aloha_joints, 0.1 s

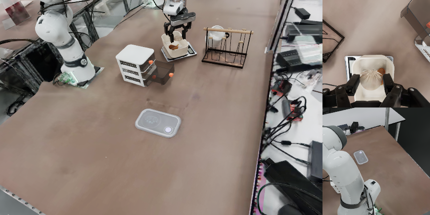R joints 23 16 7 -117 5 132 76, 499 309 131, -7 8 -99, -75 -66 0, 51. Camera 885 -609 708, -35 56 -75, 91 41 -12
[0.395, 0.285, 0.125, -2.037, 0.085, 2.295, 1.319, 0.81]

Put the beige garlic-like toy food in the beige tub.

[0.392, 0.325, 0.130, -2.047, 0.101, 2.344, 1.307, 0.18]
